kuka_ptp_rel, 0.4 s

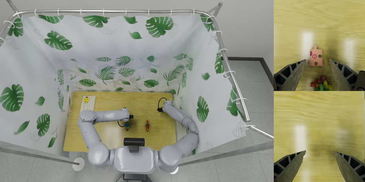R joints -20 -37 -9 -83 125 39 -40, 473 -268 48, 22 -1 -97, -1 -100 0, 55. L joints 12 -56 26 -98 -144 6 57, 397 96 28, 24 2 -97, 6 -100 0, 49. Camera -84 -14 1407, 50 1 -87, 3 -100 0

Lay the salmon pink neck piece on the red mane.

R: GRIP(54.7)
L: PTP_REL {A1 0.42, A2 -0.08, A3 0.07, A4 0.39, A5 0.20, A6 -0.43, A7 -0.22}
L: GRIP(49.0)
